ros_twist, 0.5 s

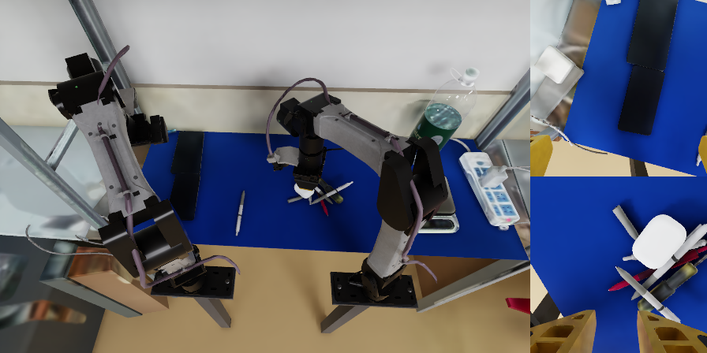R 243 -58 132, -6 -6 -100, 97 -23 -4, 25. L 241 352 279, 39 10 -91, 25 -97 0, 94. Camera -198 32 828, 54 3 -84, 5 -100 -1

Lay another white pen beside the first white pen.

right_twist: {linear: {x: 0.011, y: -0.091, z: -0.008}, angular: {x: -0.04, y: -0.04, z: 0.69}}
right_gripper: {position: 0.025}
left_twist: {linear: {x: 0.000, y: 0.000, z: 0.000}, angular: {x: 0.00, y: 0.00, z: 0.00}}
left_gripper: {position: 0.094}
